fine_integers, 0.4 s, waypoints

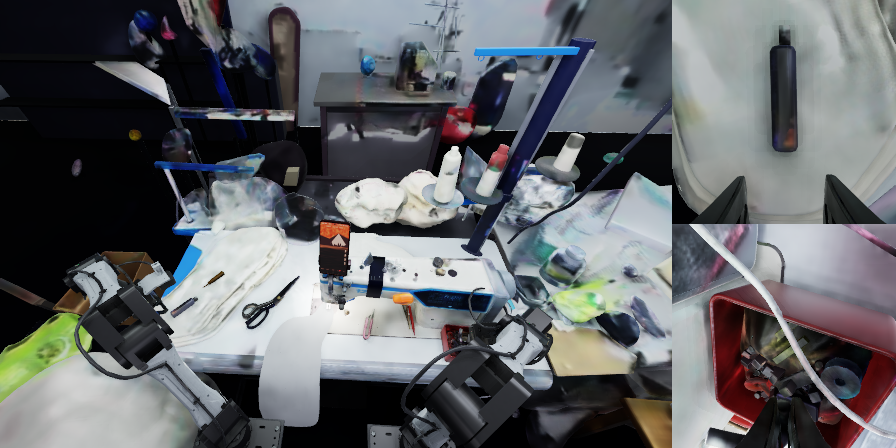R 228 -391 76, 41 11 -90, -90 -11 -43, 8. L 289 505 96, 26 -22 -94, -64 -77 1, 38. Camera -120 -37 882, 70 4 -71, 5 -100 0
22797,-39066,7583,-20701,18105,-3427,770,28944,50481,9560,27976,-10173,4909,3766

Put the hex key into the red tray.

24006,-39101,5829,-20782,17731,-4175,224,28950,50488,9560,27973,-10170,4909,3840
